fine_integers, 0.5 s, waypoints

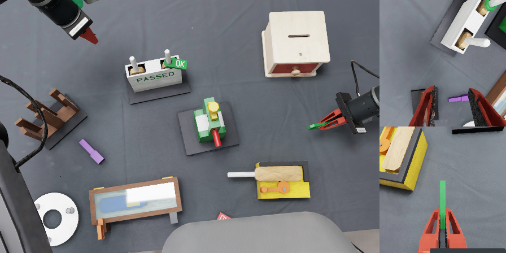R 359 -303 87, -17 59 -79, 98 13 -11, 7. L 579 239 270, -9 -26 -96, -80 -56 22, 31. Camera 211 64 921, 22 -3 -98, -12 -99 0
35875,-30317,8692,-17107,-18784,-4584,666,57932,23935,26961,25547,-13002,546,3132

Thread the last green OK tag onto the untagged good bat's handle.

48261,-12744,20763,-17387,-12033,-5140,0,57950,23953,26963,25546,-12984,556,3174
